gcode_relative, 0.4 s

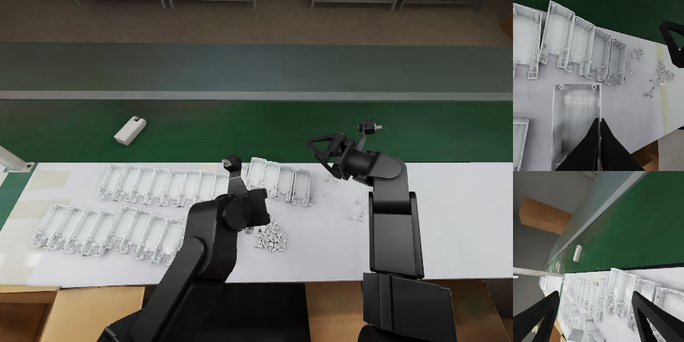R 547 -122 158, 60 72 -34, 11 -50 -86, 72. L 412 8 132, 46 -47 -75, -5 -86 51, 2. Base. Camera 217 28 609, 51 -1 -86, 1 -100 2

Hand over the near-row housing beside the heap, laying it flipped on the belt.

T1 G91 G1 X-8.1 Y16.5 Z12.6 A10.5 B2.2 C1.6 S73.7
T2 G91 G1 X46.2 Y4.5 Z29.0 A-16.2 B-0.9 C0.4 S0.0
